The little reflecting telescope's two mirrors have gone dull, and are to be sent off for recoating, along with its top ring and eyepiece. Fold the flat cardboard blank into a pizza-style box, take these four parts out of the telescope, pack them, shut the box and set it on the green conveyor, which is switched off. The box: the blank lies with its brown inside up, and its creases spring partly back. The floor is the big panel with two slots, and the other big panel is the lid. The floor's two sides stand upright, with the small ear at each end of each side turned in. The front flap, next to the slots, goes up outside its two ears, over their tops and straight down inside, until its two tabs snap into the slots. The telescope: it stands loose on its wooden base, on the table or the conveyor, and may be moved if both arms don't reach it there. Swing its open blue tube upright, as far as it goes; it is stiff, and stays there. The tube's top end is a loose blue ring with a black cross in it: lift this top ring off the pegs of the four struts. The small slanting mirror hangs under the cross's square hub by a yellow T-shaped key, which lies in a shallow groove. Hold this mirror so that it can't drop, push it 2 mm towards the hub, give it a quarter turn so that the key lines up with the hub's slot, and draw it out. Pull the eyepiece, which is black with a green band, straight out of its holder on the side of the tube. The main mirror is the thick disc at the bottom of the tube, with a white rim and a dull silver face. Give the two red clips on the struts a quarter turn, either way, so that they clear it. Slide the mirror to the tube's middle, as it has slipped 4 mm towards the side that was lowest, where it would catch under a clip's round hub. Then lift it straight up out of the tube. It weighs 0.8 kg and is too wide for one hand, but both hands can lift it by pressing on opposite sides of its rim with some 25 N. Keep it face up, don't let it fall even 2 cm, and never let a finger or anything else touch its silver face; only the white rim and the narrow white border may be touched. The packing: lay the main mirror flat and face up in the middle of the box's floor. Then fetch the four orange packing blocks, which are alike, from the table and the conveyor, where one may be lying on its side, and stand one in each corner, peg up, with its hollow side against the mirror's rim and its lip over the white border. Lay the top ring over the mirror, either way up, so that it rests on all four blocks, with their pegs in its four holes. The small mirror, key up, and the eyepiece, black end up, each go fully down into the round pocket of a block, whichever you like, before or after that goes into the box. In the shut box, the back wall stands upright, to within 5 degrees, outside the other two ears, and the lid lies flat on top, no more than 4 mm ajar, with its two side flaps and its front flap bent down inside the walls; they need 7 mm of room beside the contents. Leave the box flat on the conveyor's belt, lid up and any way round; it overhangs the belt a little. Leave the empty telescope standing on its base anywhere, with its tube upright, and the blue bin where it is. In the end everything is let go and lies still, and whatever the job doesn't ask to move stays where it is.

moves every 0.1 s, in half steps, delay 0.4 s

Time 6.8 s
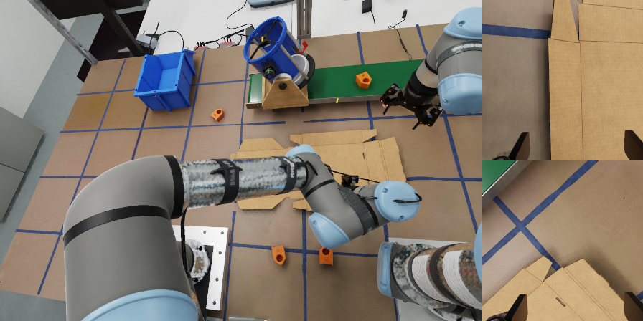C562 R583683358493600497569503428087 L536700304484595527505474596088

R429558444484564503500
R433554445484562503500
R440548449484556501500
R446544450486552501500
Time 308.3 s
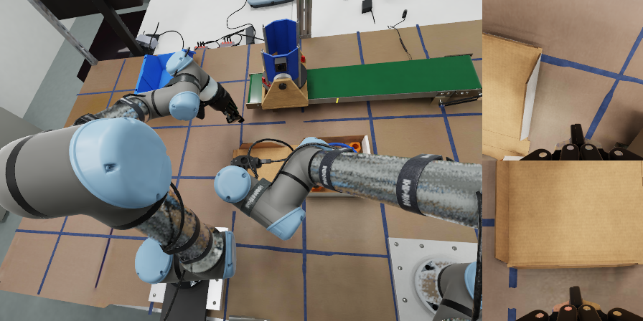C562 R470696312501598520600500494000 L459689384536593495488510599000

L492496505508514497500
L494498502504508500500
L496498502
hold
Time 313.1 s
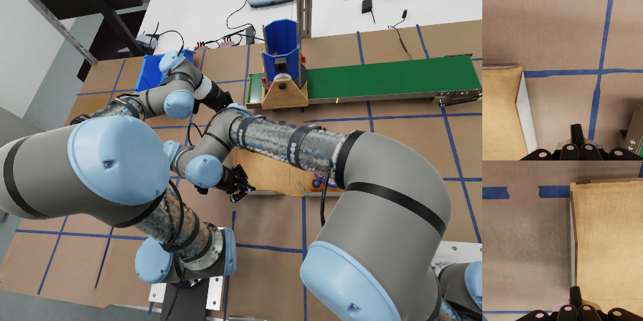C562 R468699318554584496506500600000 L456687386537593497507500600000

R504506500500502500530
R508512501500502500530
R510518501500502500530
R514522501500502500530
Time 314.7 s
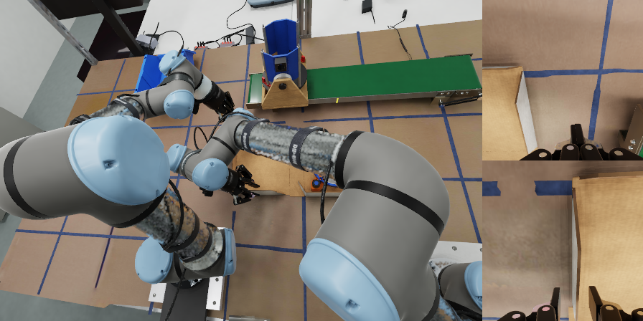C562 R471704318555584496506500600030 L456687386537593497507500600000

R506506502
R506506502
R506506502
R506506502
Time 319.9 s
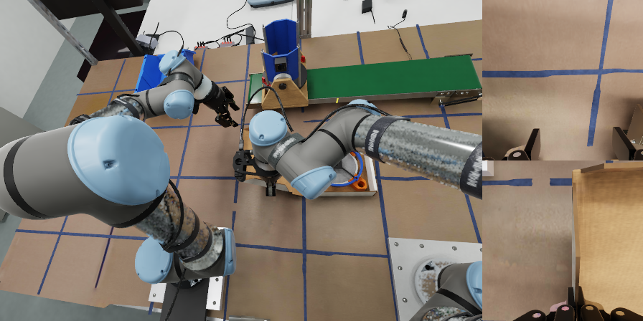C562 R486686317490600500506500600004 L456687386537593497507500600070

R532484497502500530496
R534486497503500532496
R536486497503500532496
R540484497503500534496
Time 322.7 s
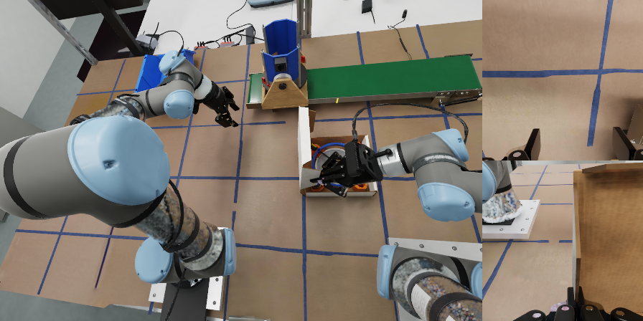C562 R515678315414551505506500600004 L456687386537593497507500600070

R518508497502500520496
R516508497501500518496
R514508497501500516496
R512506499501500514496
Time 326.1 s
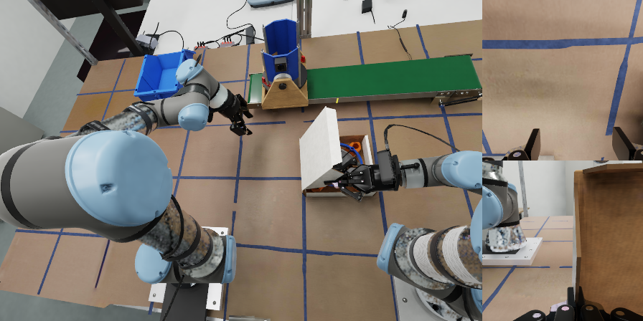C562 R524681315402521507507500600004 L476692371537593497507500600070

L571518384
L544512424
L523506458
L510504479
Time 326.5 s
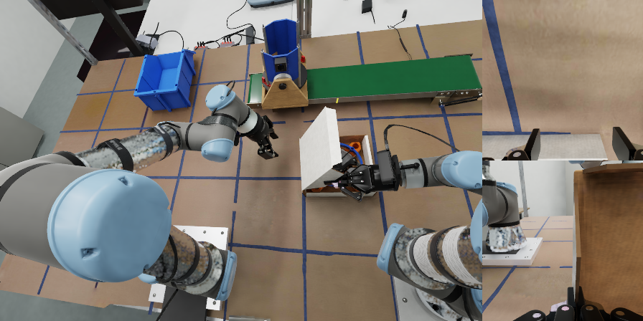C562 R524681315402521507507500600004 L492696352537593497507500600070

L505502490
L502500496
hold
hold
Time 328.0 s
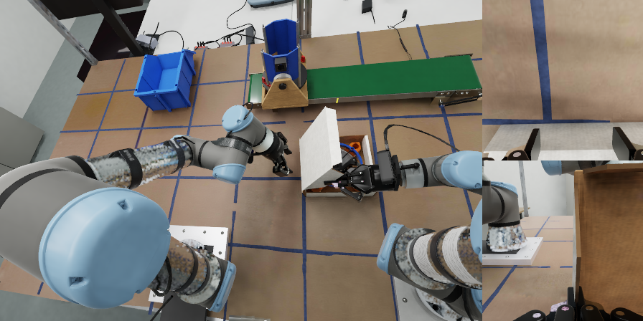C562 R524681315402521506507500600004 L501701340537593498506500600070

L520538498
L520528498
L520520498
L520512498
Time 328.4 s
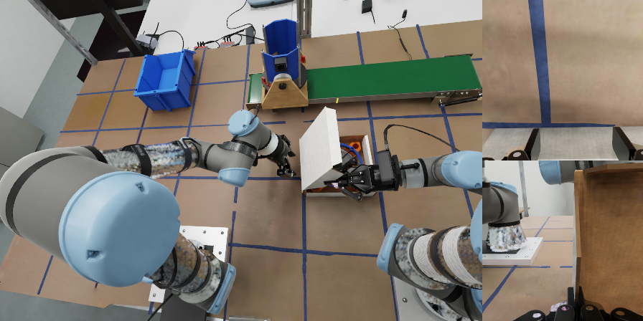C562 R524681315402521506507500600004 L504706340537593498506500600070

L522508498
L516506501
L512504501
R500500500500500500518 L508504501
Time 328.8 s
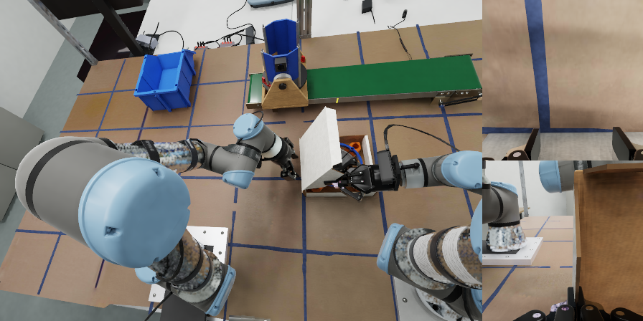C562 R524681315402521507507500600004 L506709339537593498506500600070

R500500500500500500518 L504502500
R500500500500500500518
R500500500500498500518
R500502500500498500508
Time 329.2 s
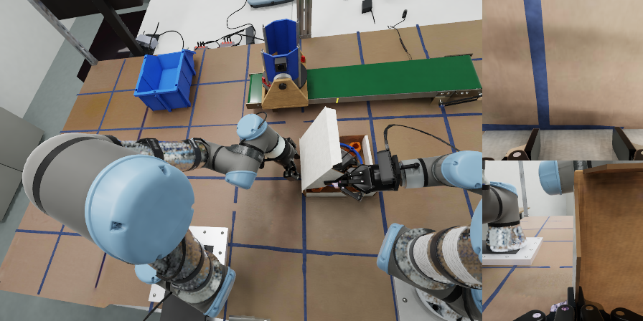C562 R524681315402521507507500600004 L508709339537593498506500600070

hold
hold
hold
hold
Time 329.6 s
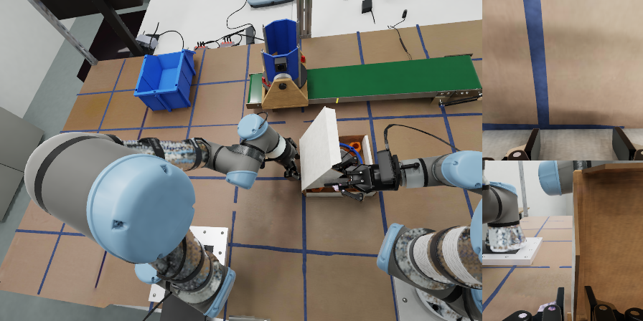C562 R524681315402521507507500600022 L509709339537593498506500600070

hold
hold
hold
R510500499
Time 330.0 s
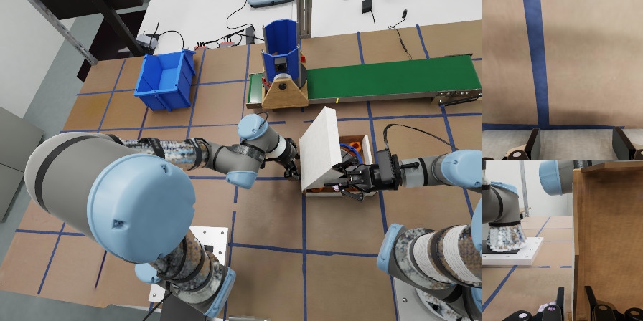C562 R524681315402521506506500600022 L509710339537593498506500600070

R518500499
R526502498
R528502500
R528502500
R526502500
R524502498
R522502498
R520502498
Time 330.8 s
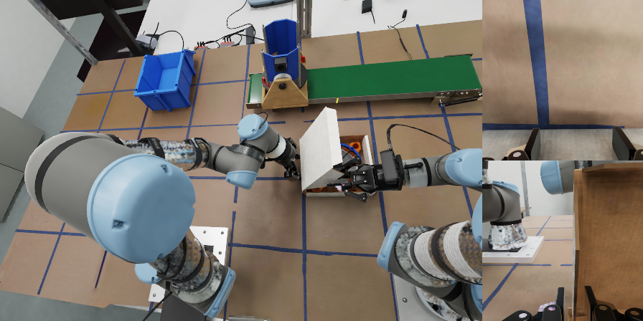C562 R527682315402521506506499600022 L509710339537593498506500600070

R520500498
R518500499
R516500499
R514500501
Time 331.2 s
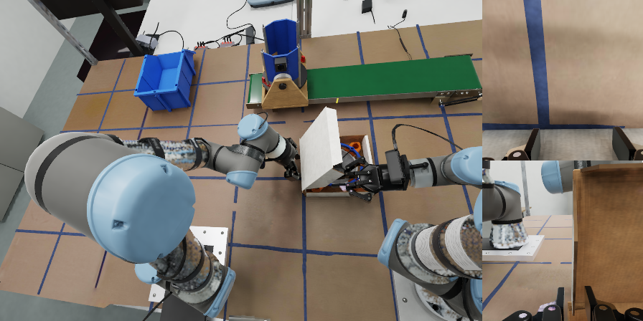C562 R529682314402521506506499600022 L509710339537593498506500600070

R512500501
R510500501
R510500499
R510502499
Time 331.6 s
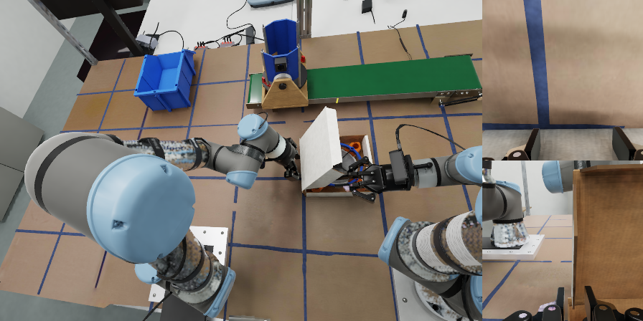C562 R532682314402521506506499600022 L509709339537593498506500600070

R510502499
R510502499
R508500499
R508500499
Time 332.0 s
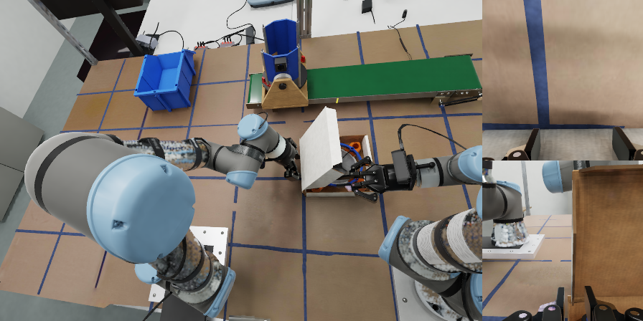C562 R533682314402521506506499600022 L509709339537593498506500600070

R508500501
R508500501
R508500501
R508500499
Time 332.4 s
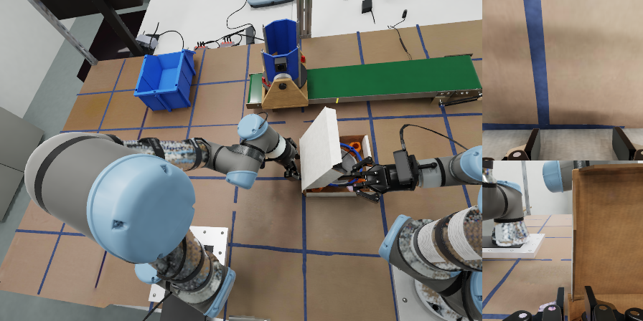C562 R534682314402521506506499600022 L509709339537593498506500600070

R506500500
R504500500
hold
hold
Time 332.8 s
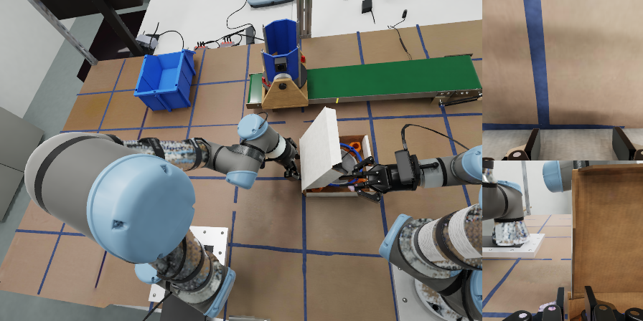C562 R535682314402521506506499600022 L509709339537593498506500600070

hold
R504496504
R511488509502494498500
R522472520505486492500
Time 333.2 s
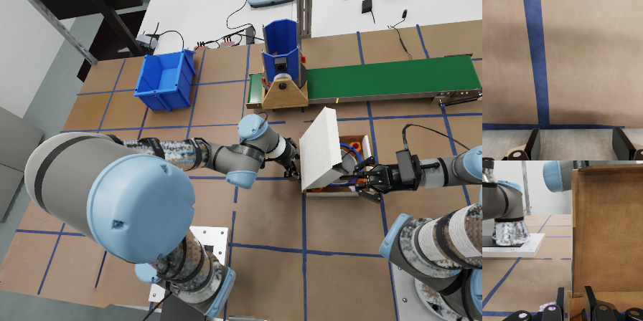C562 R535682314402521506506500600022 L509709339537593498506500600070

R533452533511476487500
R542426545514466481500
R547396554520458474500
R545364559524452470500
R539332559527446468500
R526302552531442463500
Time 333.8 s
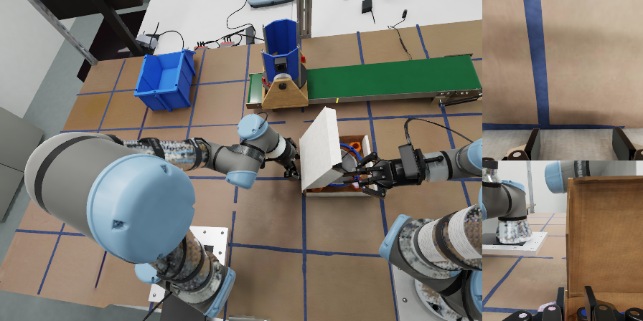C562 R538680316403523502501498600022 L509709339537593498506500600070

R513276537533440463500
R497256518535440461500
R486246497535442463500
R483304489528456472500
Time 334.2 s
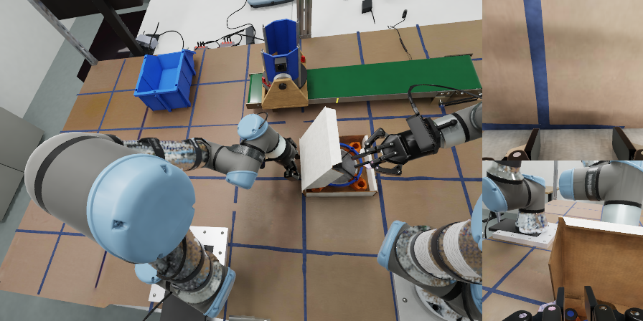C562 R544662324409537484478488597022 L509709339537593498506500600070

R478308472526458474500
R474314458526462474500
R473314444526462474500
R473324438526466476500
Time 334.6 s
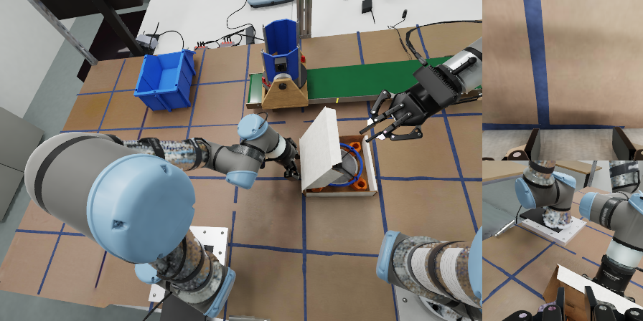C562 R545637327420552470456481588022 L509709339537593498506500600070

R477350438522470480500
R482388447517478485500
R487428463511486491500
R492458477507492493500
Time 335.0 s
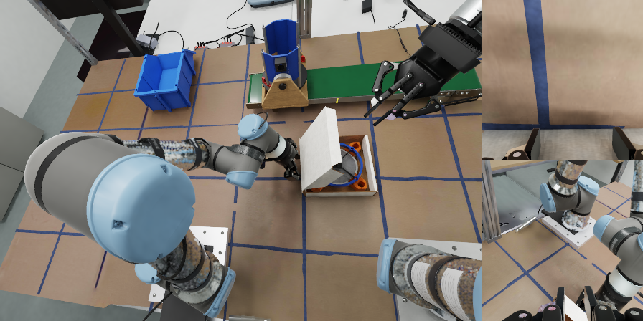C562 R542615323432564464439478577022 L509709339537593498506500600070

R495478486504496498500
R498488494
R498494496
R498496498
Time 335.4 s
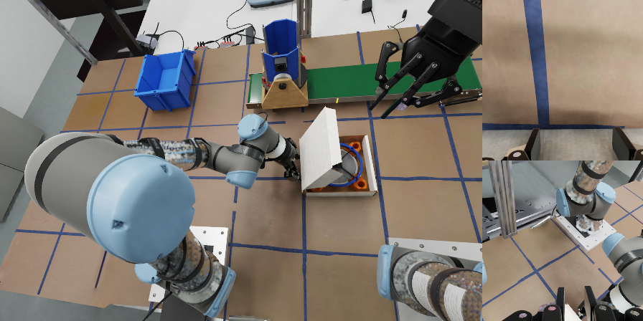C562 R540599317440571463430477568022 L509709339537593498506500600070

hold
hold
hold
hold
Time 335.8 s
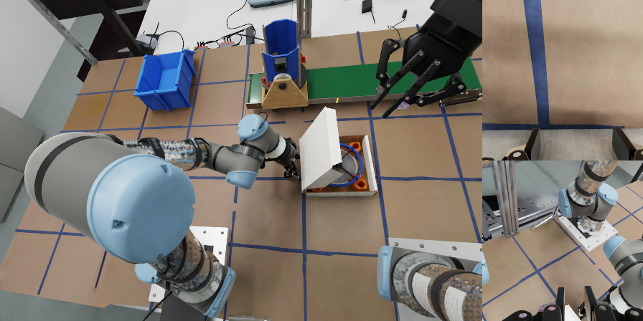C562 R540598316441572463430477567022 L509709339537593498506500600070

R500508502502498498500
R501524508506494496500
R499548516511486489500
R500576524519478484500
R497602536526468478500
R492626549534462473500
R485642559540456471500
R477652566546454468500
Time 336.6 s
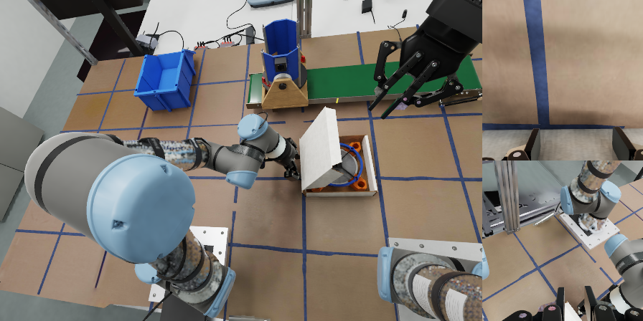C562 R539600317443574463427477565022 L509709339537593498506500600070

R468654573550452468500
R458650574554454470500
R450640572554456472500
R443626567554460473500
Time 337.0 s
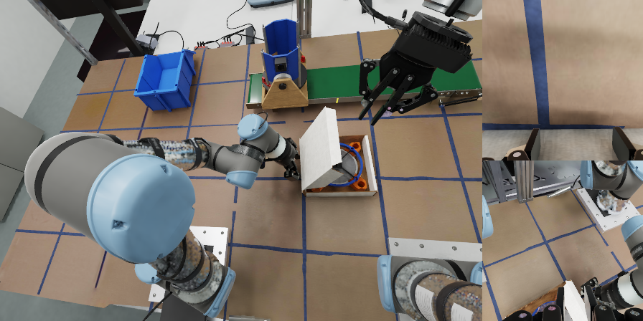C562 R538614322457584466416477549022 L509709339537593498506500600070

R441610559550464478500
R444592549545470482500
R451572538537476485500
R462552525527482490500
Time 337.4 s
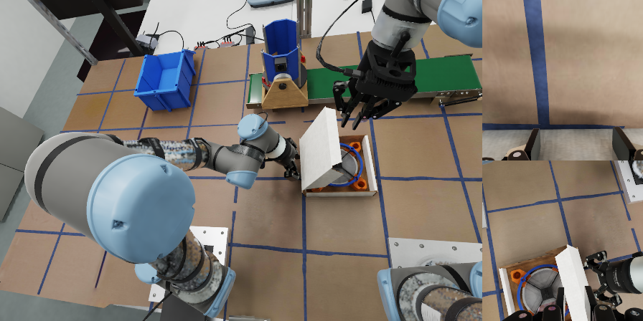C562 R534631331474594479406480527022 L509709339537593498506500600070

R475534516517488493500
R487522509510494497500
R492512505506496498500
R498508502
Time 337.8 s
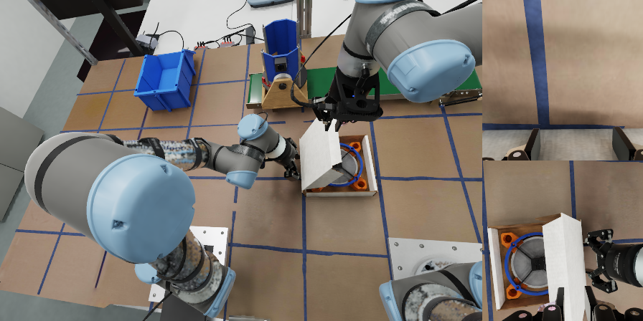C562 R527644337485599497402485509022 L509709339537593498506500600070

R500506500
R500506500
R500504500
hold
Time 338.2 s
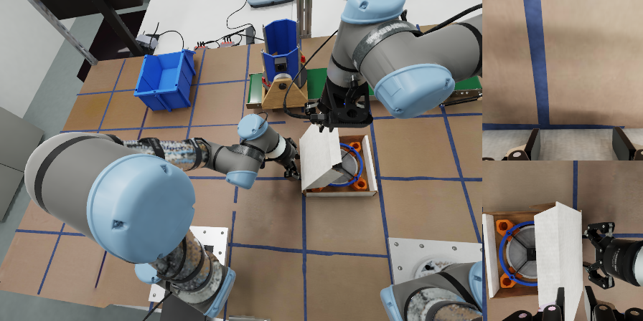C562 R525646338486599501401486506022 L509709339537593498506500600070

hold
hold
R498512500500500500478
R496524500500500498478
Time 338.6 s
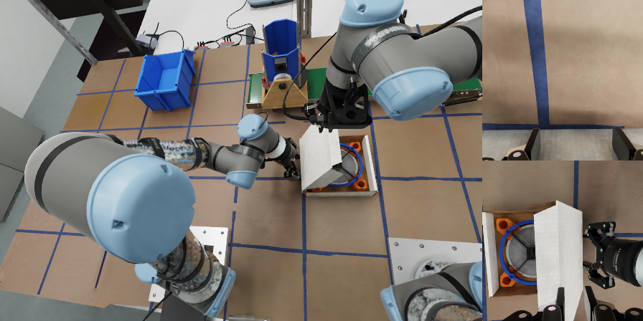C562 R525646338486599501401486505022 L509709339537593498506500600070

R492534501500500498478
R490540501
R490544501500502496491
R488546501
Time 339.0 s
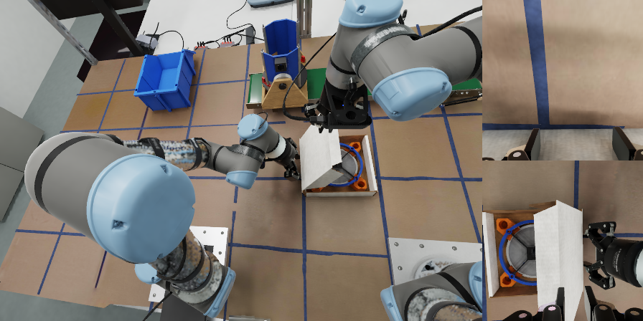C562 R525647338487599501401487505022 L509709339537593498506500600070

R488548501500500496500
R490540501
R504534500
R518528499
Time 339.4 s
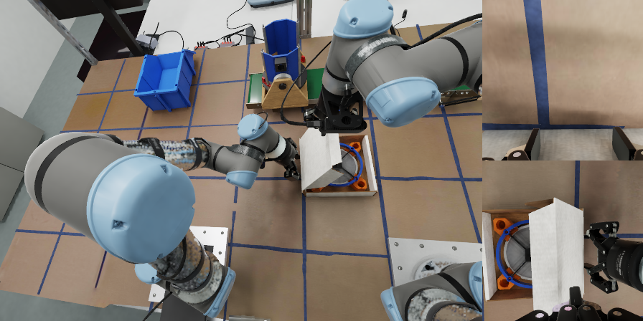C562 R523652338488599501401488505000 L509709339537593498506500600070

R530524498
R538520499
R542518499
R544516498
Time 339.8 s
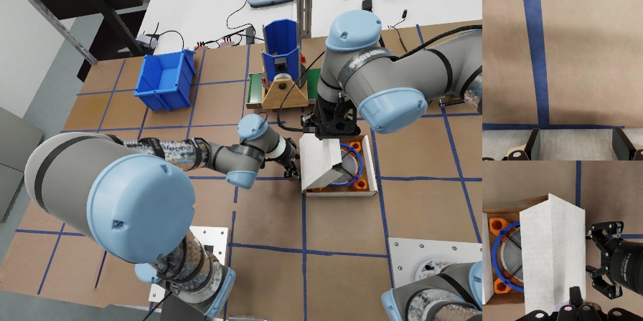C562 R523657338489599501401489505000 L509709339537593498506500600070

R538512499
R536516499
R536518497
R536522497500502502500
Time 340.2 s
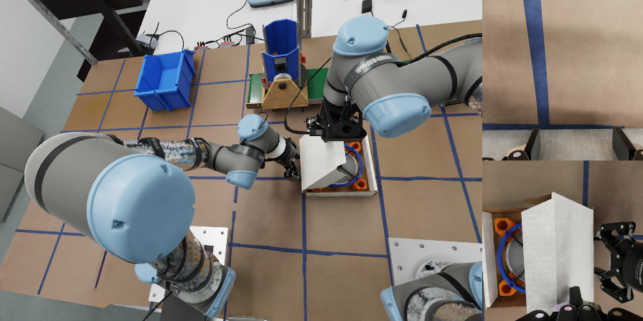C562 R527660338489599500401489505000 L509709339537593498506500600070

R538524497
R538526499500502504500
R538528499500500506500
R538528499500500506500
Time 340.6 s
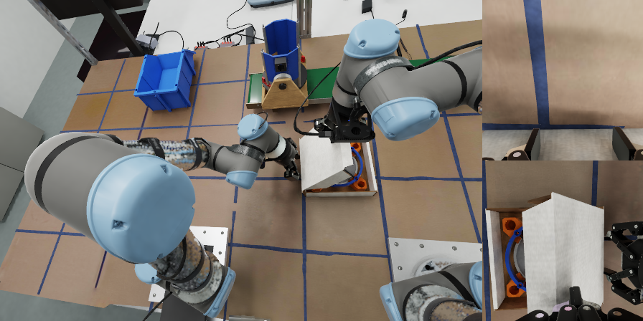C562 R532662338489599500401489505000 L509709339537593498506500600070

R530522500
R528522500
R526526498500500506500
R528530498500500506500
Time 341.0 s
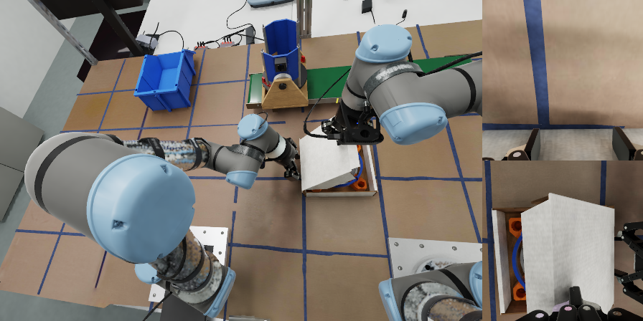C562 R536665338488599500401488506000 L509709339537593498506500600070

R528532498501500508500
R530534500501500508500
R530534500501500508500
R530536500501500508500
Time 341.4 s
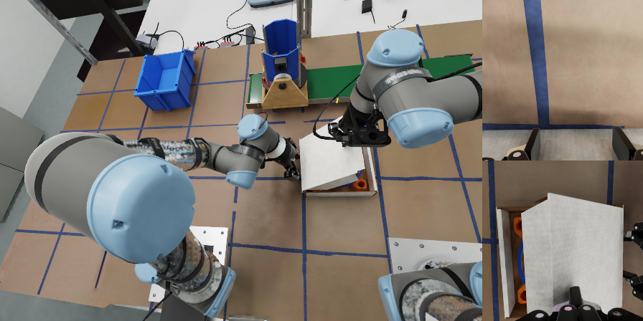C562 R540668337486599500401486506000 L509709339537593498506500600070

R522526500502500506500
R520528500502500506500
R518530501502500506500
R520536500501500508500
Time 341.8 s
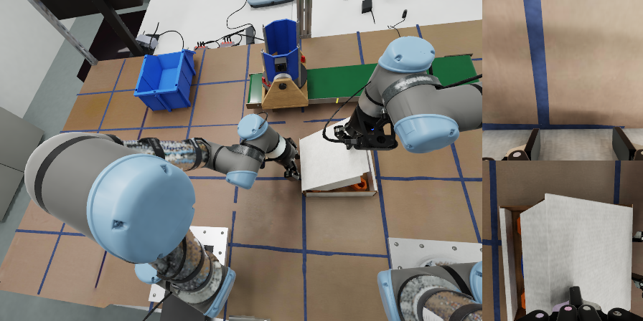C562 R543673337483599500402483505000 L509709339537593498506500600070

R520538498501500508500
R520540498501500508500
R520542498501500508500
R518536499501500508500
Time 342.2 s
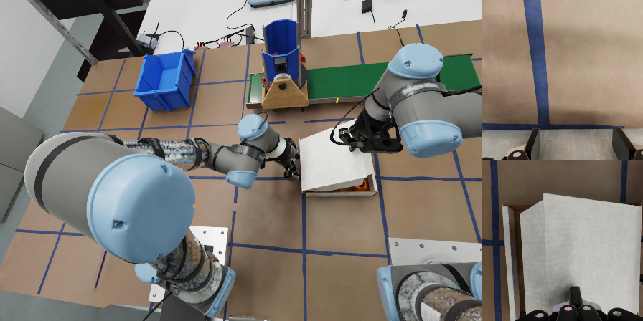C562 R546677337481598501402481505000 L509709339537593498506500600070

R516538501500500506500
R514538501500500506500
R514542501500500506500
R512544501500500506500
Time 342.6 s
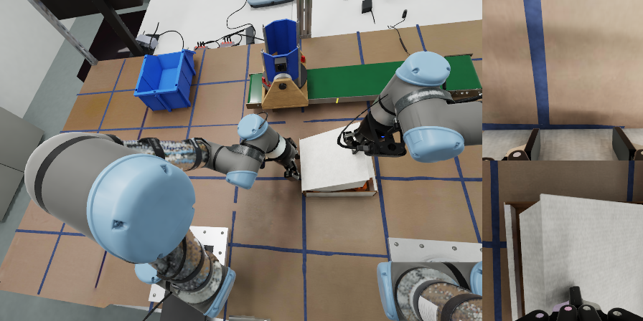C562 R549682337477597501403477505000 L509709339537593498506500600070

R512546501501500508500
R510538499500500506500
R508536499
R508536499500500504500
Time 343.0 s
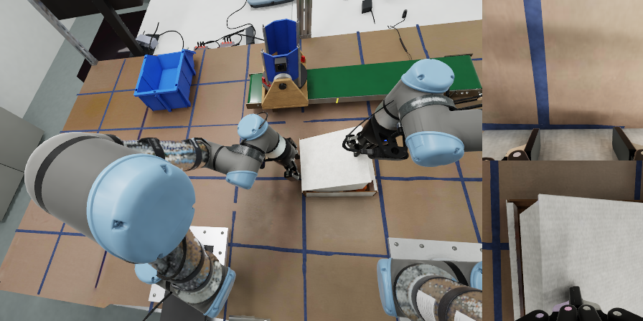C562 R550686337475597501403475505000 L509709339537593498506500600070

R506538500500500504500
R506540502
R506540502
R504536502
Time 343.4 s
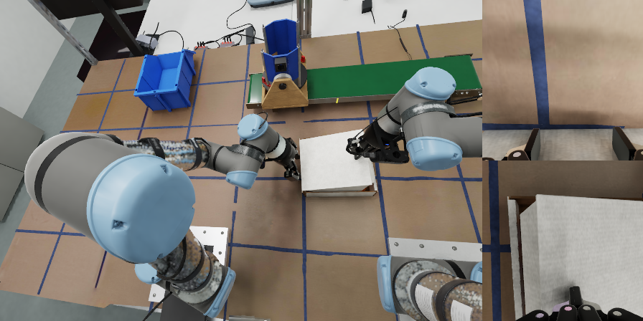C562 R552692337473596501404473505000 L509709339537593498506500600070

R504534502
R504532502
R504512500500502506500
R504492500501502508500
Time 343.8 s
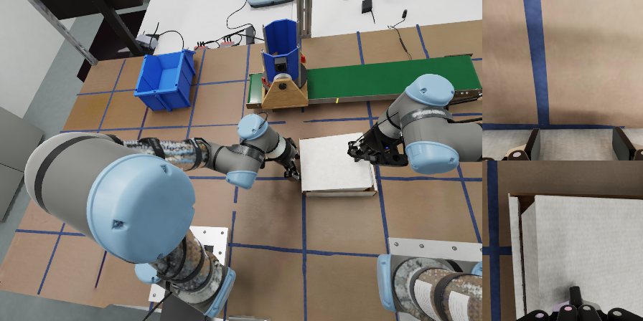C562 R552696337472596501404472505000 L509709339537593498506500600070

R504474500501500512500
R504464500501500512500
R512474501501500512540
R520486502501500510540
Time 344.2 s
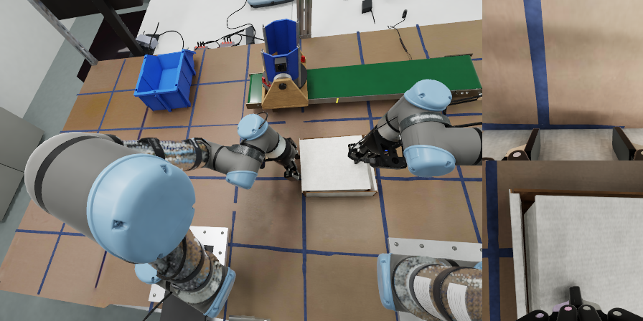C562 R553699337471596501404471505000 L509709339537593498506500600070

R526498502501500510540
R528506502501500510540
R520506500501500508540
R514504501500500504540
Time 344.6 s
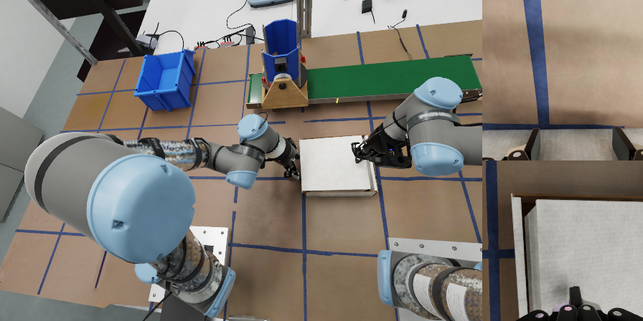C562 R554697336466594501406466505000 L509709339537593498506500600070

R506508502500500502540
R502514500500500502540
R498518500500500500538
R498520500500500500524
